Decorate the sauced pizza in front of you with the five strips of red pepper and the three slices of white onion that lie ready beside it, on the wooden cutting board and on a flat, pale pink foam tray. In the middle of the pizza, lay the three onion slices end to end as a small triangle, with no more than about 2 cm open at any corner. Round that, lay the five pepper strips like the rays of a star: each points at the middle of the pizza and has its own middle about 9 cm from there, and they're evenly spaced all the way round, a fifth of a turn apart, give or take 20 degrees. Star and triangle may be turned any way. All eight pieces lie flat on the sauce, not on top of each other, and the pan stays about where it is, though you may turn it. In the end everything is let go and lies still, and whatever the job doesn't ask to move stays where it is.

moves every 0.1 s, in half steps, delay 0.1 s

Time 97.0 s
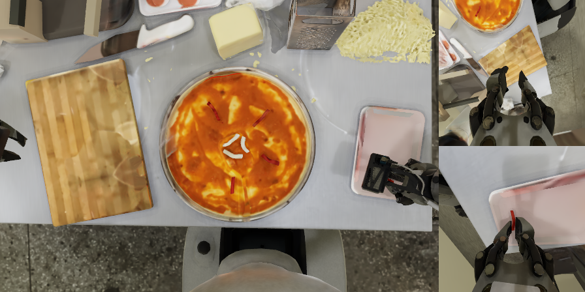C597 R563706232462592501532513594007e634600185 L401642247542590485465501406021e407546194

R498500500500500502494
R498490500
R500480500
R500466500
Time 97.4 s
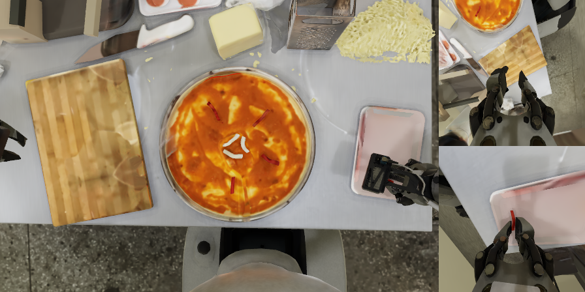C597 R563704232461592500533513594007e634597185 L401642247542590485465501406021e407546194

R502458500
R504472503
R504490503
hold
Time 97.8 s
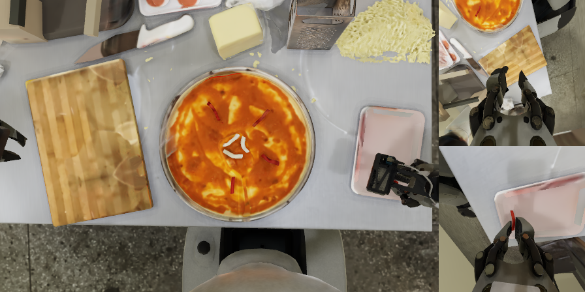C597 R563699232461592501533513594007e633591185 L401642247542590485465501406021e407546194

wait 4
R490484501
R482470502500498498495
R460472509502494498495
R442482512504492499495
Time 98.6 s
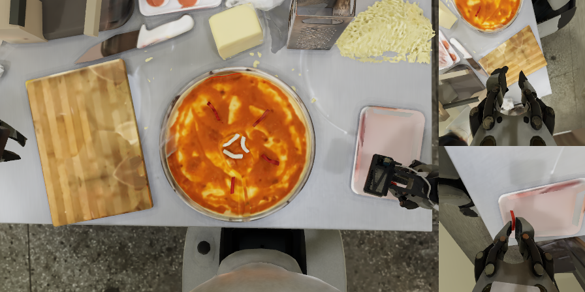C597 R559694232462593500531513594007e632590188 L401642247542590485465501406021e407546194

R428492509502492500495
R425500504500490502495
R429504503500488500495
R433506503500488498495
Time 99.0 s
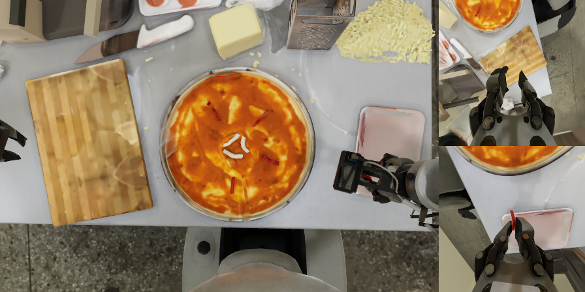C597 R544693234461592500526511596006e627590201 L401642247542590485465501406021e407546194

R433504505503488496495
R432504507503488496495
R430502509502488498495e448502572
R430502511504488499495e449510564
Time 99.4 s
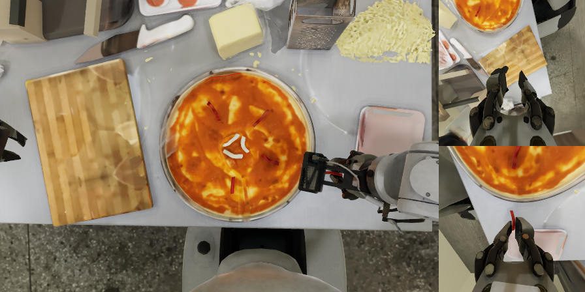C597 R530693236463593498519509598006e616587217 L401642247542590485465501406021e407546194

R428504509502488500495
R429504507502488500495
R428502511504488499495
R428500511504488499495
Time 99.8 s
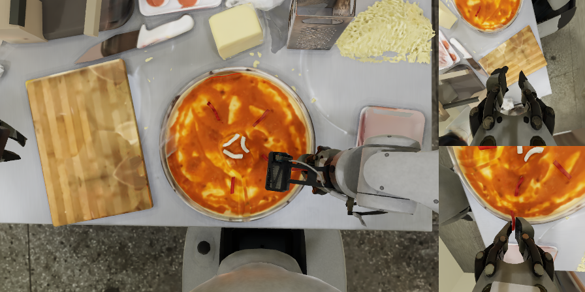C597 R516693237463593497511507599006e605588228 L401642247542590485465501406021e407546194

R428502511504488501495e442518543
R430502511504488501495e444524539
R428502511502490500495
R426500510502490500495
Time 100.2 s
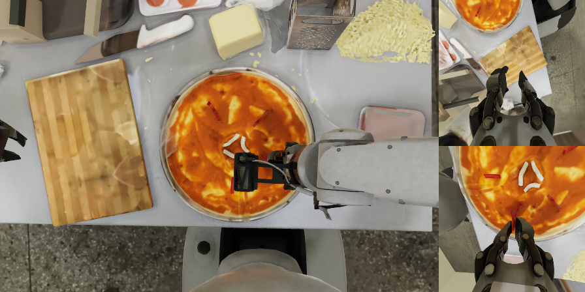C597 R501693239463593496503505600006e592590236 L401642247542590485465501406021e407546194

R428500511504490499495
R428500509504488499495
R426502510504490501495e443528523
R426502510502490500495e445532519
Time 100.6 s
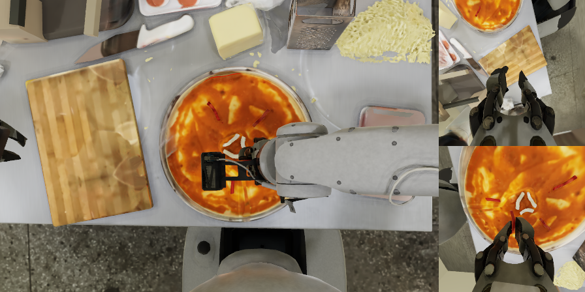C597 R487693241464593496496502600006e579592241 L401642247542590485465501406021e407546194

R426502508502490502495
R426500510502490502495
R426506508502492500495
R428510509504492501495
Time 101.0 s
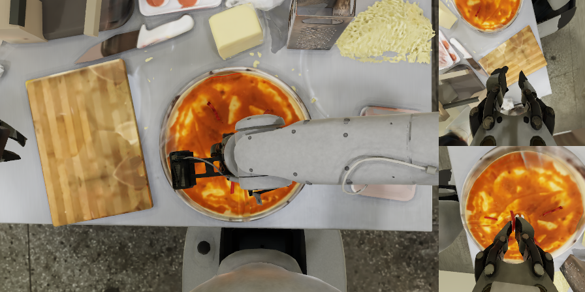C597 R473694243464593495489501599006e568597244 L401642247542590485465501406021e407546194

R455508502
R467516504e473530503
R469526506500496500495e473536503
R467526502
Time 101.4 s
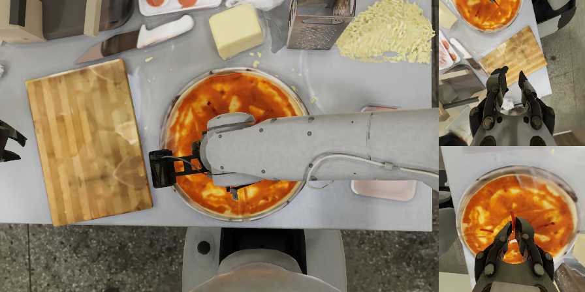C597 R465697243464593494485500599006e560601245 L401642247542590485465501406021e407546194

R477518503502498500495
R490518503
R496520503
R496520503
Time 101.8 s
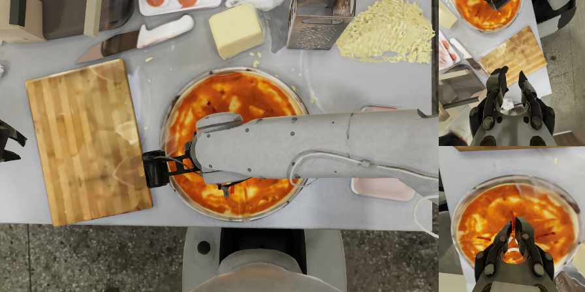C597 R462701244464593494484500599006e556604245 L401642247542590485465501406021e407546194

R496516501
R498510502
R499510504
R499512504
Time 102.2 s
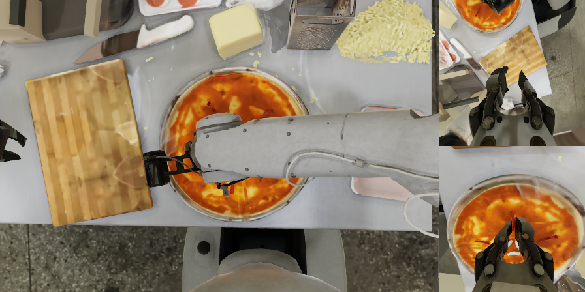C597 R461703243464593494484500599006e555606245 L401642247542590485465501406021e407546194

R500512502
R499510504
R499508504
R499506504500500500514
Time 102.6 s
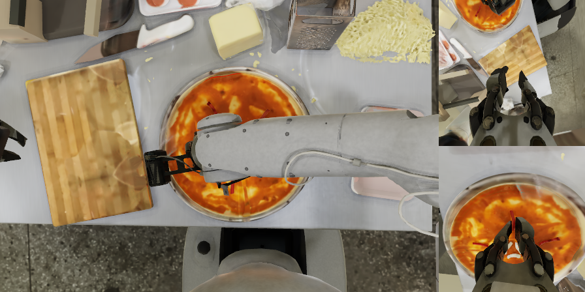C597 R461705244464593494484500599006e555607245 L401642247542590485465501406021e407546194

R500502502500500500510
R500500502500500500507
hold
hold
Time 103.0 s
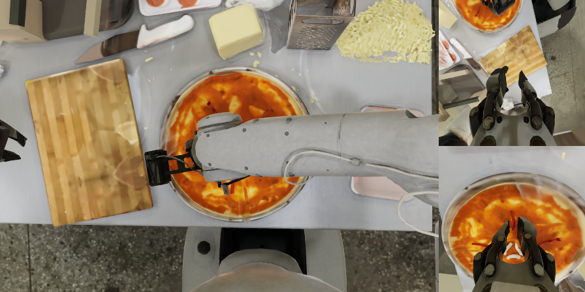C597 R461705244464593494484500599016e556607245 L401642247542590485465501406021e407546194

hold
R506490503
R510478503
R528460504
R544450504500504500500
R566438507500506500500
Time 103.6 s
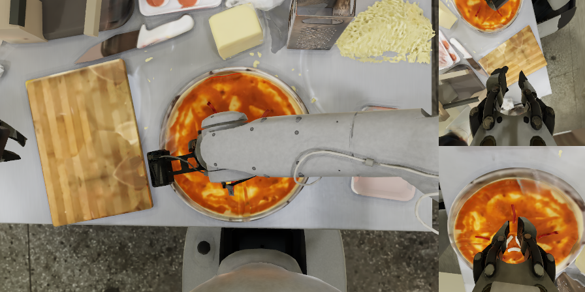C597 R466699244464593494484500599016e562602244 L401642247542590485465501406021e407546194

R582430509502506500500
R589428512502506500500e607466484
R589430512500506502500e610474476
R589430510500508502500
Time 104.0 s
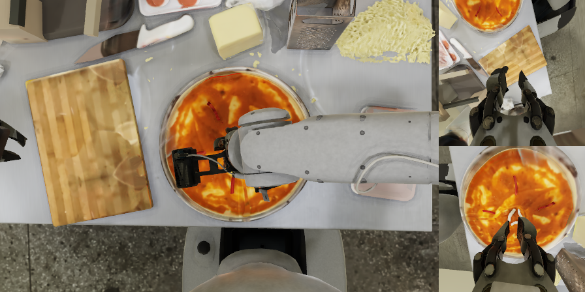C597 R483686245464593495487500599016e580594241 L401642247542590485465501406021e407546194

R591432510502508500500
R591432510502506502500
R591434510502506502500e605492441
R593434512502508502500e599502436
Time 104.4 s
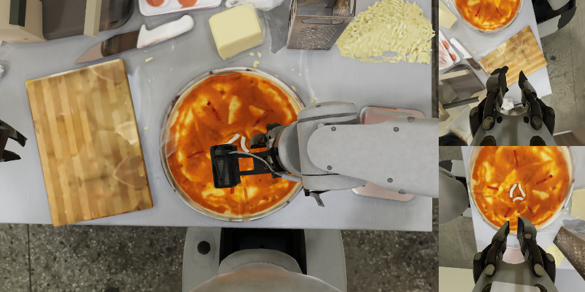C597 R502673246465594497491500600016e600589232 L401642247542590485465501406021e407546194

R589434510500508502500
R591434510502508502500
R591434510502508502500
R593436510502508502500
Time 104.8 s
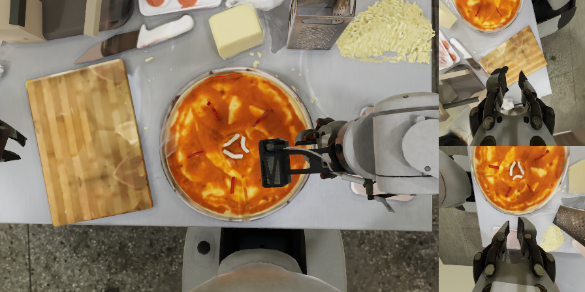C597 R521660247464593497495501600016e617590218 L401642247542590485465501406021e407546194

R591436512502508502500e561524421
R591436510502508502500e552526424
R591436512504508503500
R579446512504508503500
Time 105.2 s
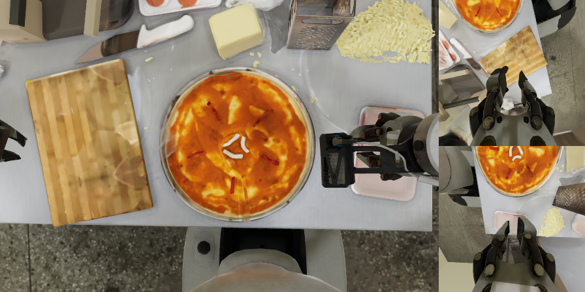C597 R538650248465594498498501600016e626592205 L401642247542590485465501406021e407546194

R565454511502508502500
R535472507
R509488505
hold
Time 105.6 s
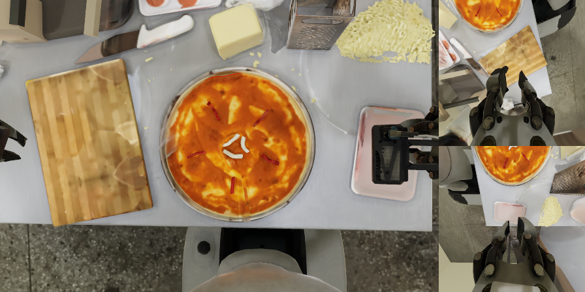C597 R549643250464593500501500600016e631595197 L401642247542590485465501406021e407546194

hold
hold
hold
hold
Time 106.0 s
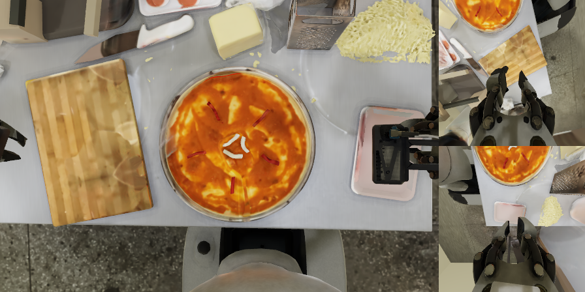C597 R549643250464593501502500600016e631595197 L401642247542590485465501406021e407546194

hold
hold
hold
hold
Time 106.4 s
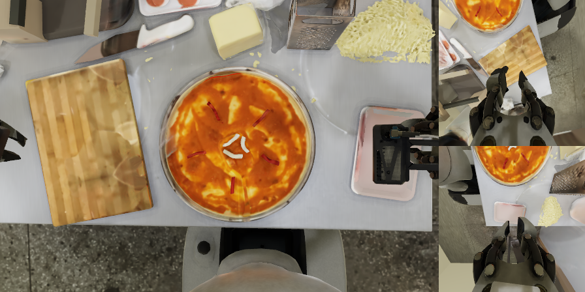C597 R549642250464593501502500600016e631595197 L401642247542590485465501406021e407546194

hold
hold
hold
hold
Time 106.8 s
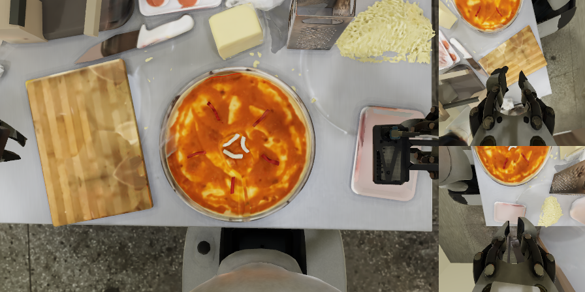C597 R549642250464593501502500600016e631595197 L401642247542590485465501406021e407546194

done
